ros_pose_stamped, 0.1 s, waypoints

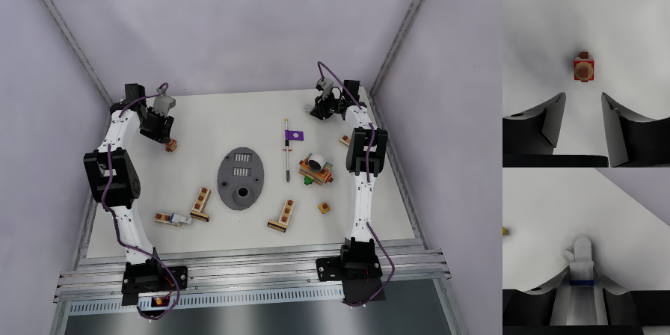R 646 -301 19, 63 60 -49, 69 -72 1, 30. L 483 305 98, 42 -26 -87, -53 -84 -1, 49. Camera -179 4 974, 50 -2 -86, -6 -100 -1
right_pose: {position: {x: 0.6461, y: -0.3013, z: 0.0188}, orientation: {x: -0.800, y: -0.324, z: -0.469, w: 0.186}}
right_gripper: {position: 0.0298}
left_pose: {position: {x: 0.4832, y: 0.3054, z: 0.0977}, orientation: {x: 0.928, y: -0.271, z: 0.248, w: 0.065}}
left_gripper: {position: 0.0493}

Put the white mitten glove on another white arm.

right_pose: {position: {x: 0.6360, y: -0.3010, z: 0.0541}, orientation: {x: -0.806, y: -0.318, z: -0.464, w: 0.185}}
right_gripper: {position: 0.0000}
left_pose: {position: {x: 0.4813, y: 0.3067, z: 0.0976}, orientation: {x: 0.927, y: -0.276, z: 0.245, w: 0.067}}
left_gripper: {position: 0.0503}
